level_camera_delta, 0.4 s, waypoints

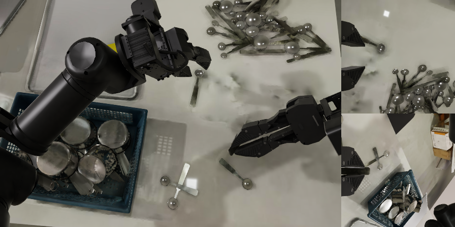R 149 637 146, -77 59 -23, -52 -39 76, 12. L 62 666 351, 43 88 19, 86 -46 21, 38. Camera 782, 0 95 33, 100 0 0

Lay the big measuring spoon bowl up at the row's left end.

R494433586497514547488 L484434502468474464499
